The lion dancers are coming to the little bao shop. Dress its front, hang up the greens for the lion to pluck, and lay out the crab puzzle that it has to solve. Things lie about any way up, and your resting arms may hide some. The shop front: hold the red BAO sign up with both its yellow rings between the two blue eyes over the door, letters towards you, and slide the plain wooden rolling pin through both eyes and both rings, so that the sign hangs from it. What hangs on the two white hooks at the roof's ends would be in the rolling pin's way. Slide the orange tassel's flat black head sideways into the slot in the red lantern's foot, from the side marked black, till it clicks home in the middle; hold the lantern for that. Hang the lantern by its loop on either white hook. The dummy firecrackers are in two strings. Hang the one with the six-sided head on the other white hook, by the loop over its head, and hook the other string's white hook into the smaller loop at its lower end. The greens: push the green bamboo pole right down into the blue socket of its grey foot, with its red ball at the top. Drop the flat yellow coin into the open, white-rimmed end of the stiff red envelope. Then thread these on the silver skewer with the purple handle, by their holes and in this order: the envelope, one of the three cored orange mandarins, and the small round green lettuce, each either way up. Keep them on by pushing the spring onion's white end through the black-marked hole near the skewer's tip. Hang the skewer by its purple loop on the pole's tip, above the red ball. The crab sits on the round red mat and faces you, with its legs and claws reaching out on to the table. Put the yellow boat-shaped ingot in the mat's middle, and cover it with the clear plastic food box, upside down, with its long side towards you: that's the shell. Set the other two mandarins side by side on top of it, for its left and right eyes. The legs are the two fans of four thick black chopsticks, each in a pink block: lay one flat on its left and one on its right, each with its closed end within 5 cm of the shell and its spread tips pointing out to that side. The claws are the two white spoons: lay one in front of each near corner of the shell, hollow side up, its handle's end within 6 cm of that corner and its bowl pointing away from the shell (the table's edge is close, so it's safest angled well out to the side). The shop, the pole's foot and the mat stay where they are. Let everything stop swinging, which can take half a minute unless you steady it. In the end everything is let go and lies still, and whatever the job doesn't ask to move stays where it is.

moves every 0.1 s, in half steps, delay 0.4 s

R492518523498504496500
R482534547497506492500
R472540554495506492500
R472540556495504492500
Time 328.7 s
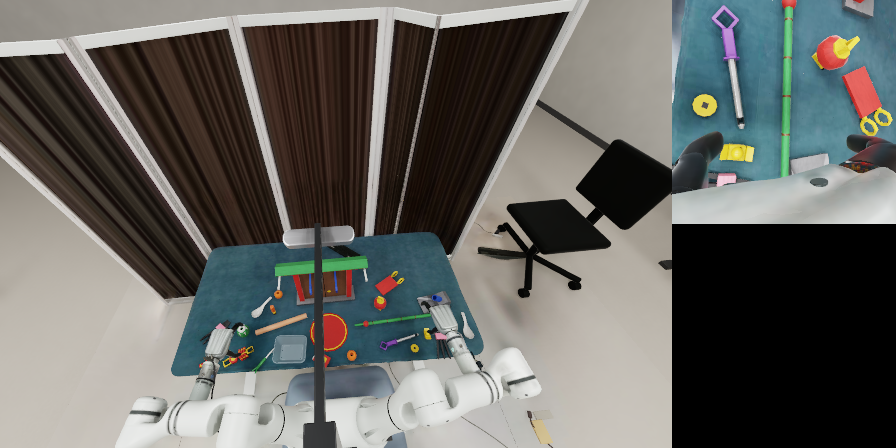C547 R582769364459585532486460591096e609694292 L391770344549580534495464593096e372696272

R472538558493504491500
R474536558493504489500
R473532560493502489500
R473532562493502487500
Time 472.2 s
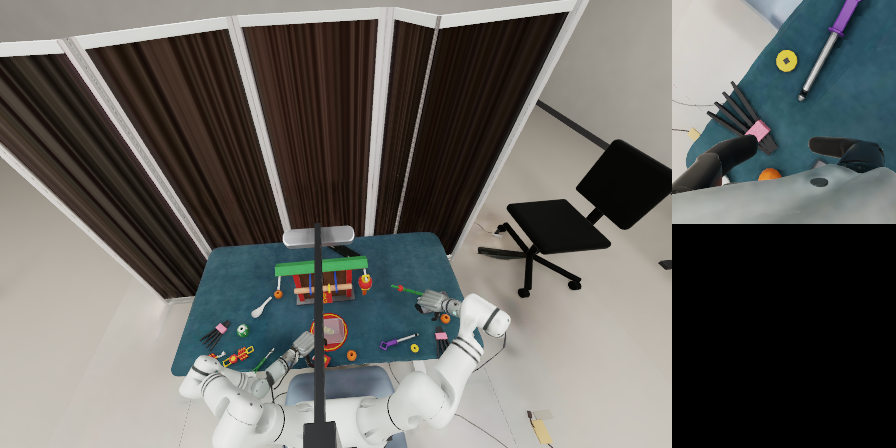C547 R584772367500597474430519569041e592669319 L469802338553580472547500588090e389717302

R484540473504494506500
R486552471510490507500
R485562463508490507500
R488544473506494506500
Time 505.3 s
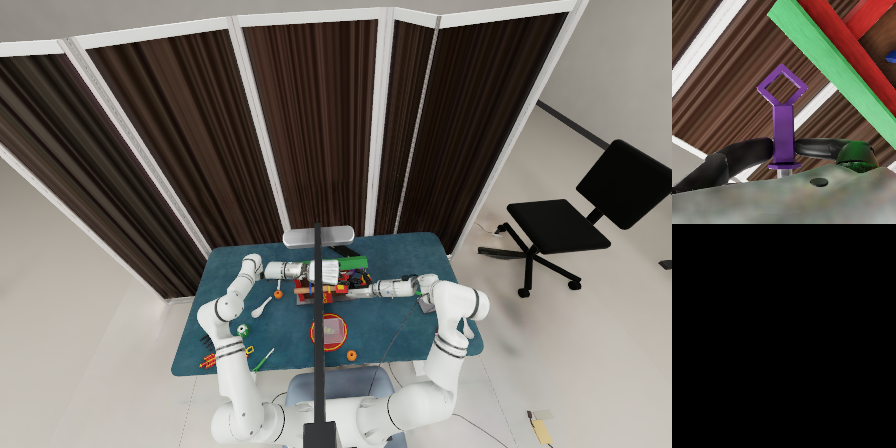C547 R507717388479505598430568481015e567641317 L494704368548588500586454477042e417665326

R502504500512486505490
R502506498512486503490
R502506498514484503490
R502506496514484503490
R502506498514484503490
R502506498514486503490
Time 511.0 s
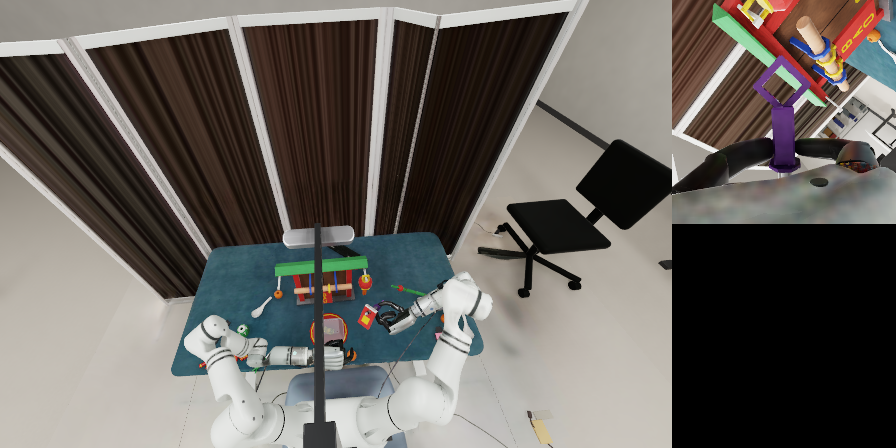C547 R527726356430511570452565441015e576654324 L494759332536571560592484463071e399691321

L518574499508496505500
L512544499
L512544499504496502500
L516558503508496503500
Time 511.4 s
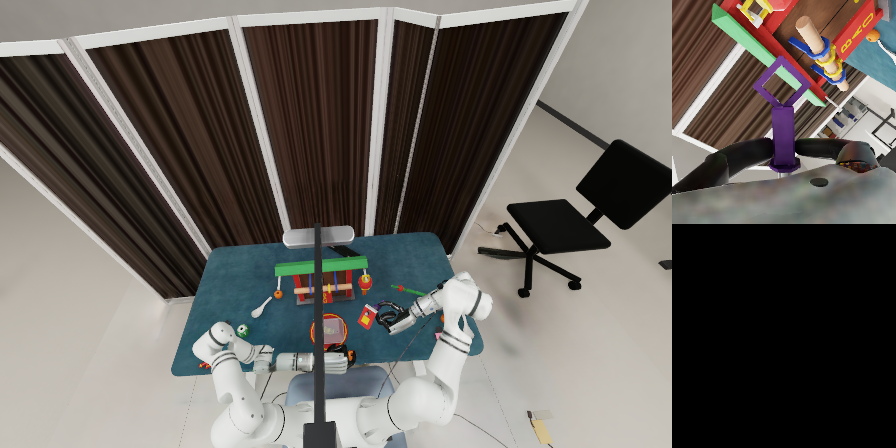C547 R527726356429511570452565441015e576654324 L496772333532568566593490466071e401703320

L518568501506496504500
L514544499504498502500
L512536497504498502500
L510536499504498502500
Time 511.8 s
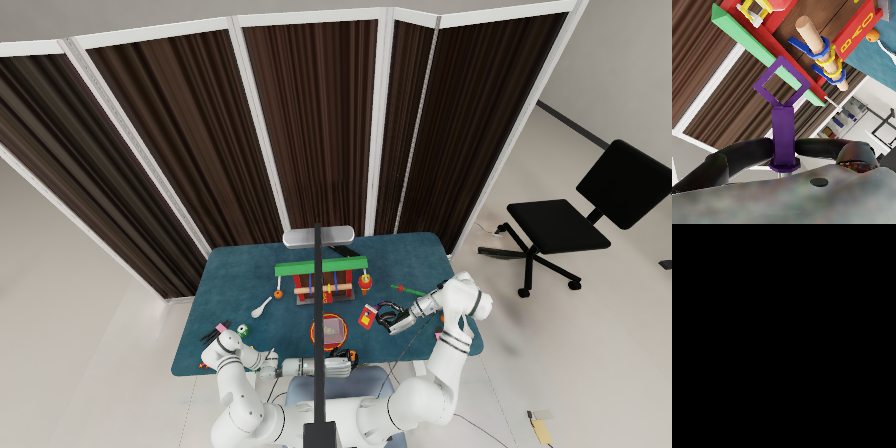C547 R527726356429511570452565441015e576654324 L498782334529566570594493467071e404713319

L510534499502498502500
L510526499502498500500
L510520497
L508516497502500500500
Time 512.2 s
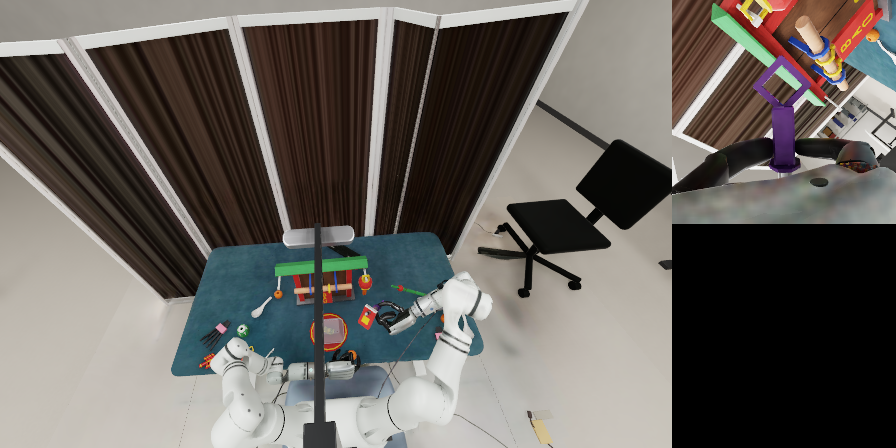C547 R527726356429511570452565441015e576654324 L501791335525564573595497470071e408721316

L506514496
L504514496502500500500
L504512496
L506512496500500500500
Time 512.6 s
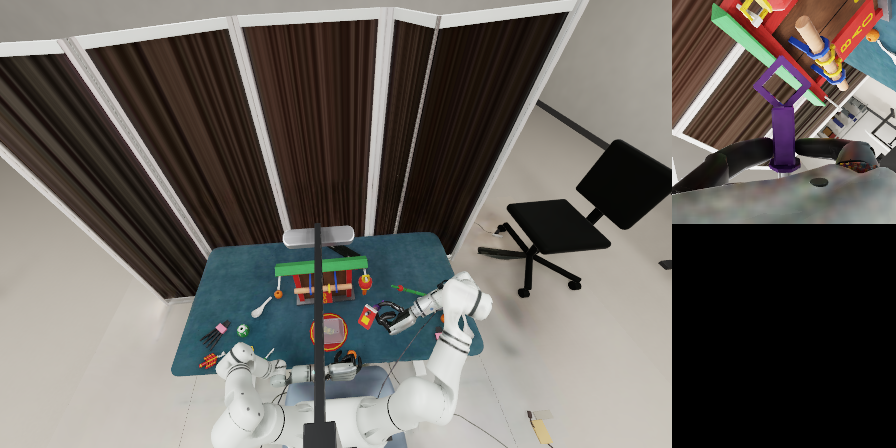C547 R527726356429511570452565441015e576654324 L502797336523562575596499471071e411726314

L506510496
L504506496
L502502496
L502500496
